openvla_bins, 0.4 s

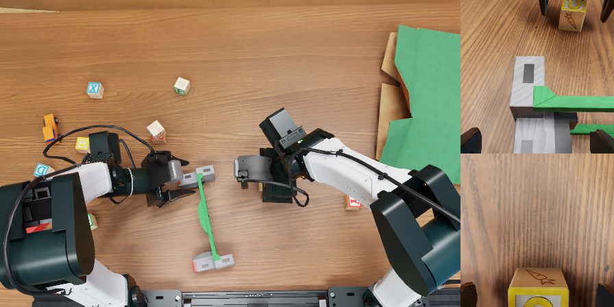R 80 65 882, -30 32 90, -2 -95 32, 69. L -98 55 864, 85 -4 52, 23 93 -30, 64. Camera 882, -1 -33 -94

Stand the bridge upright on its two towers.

127 126 127 129 127 128 187 128 131 137 129 127 127 165
